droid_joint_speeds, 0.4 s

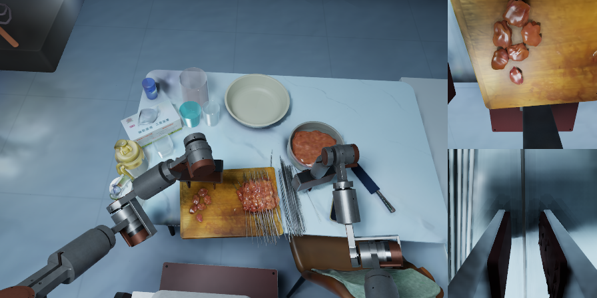R joints 142 -76 -109 -63 24 110 -11, 544 -344 17, 0 0 -100, 36 -93 0, 16. L joints -134 -108 142 -86 -32 124 -70, 466 72 192, -3 -1 -100, 0 -100 1, 84. Camera 42 -32 1258, 47 3 -88, 6 -100 0

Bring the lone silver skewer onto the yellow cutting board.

[-0.01, 0.00, 0.00, 0.02, 0.00, -0.03, 0.00, 0.84, 0.00, 0.00, 0.00, 0.00, 0.00, 0.00, 0.00, 0.00]
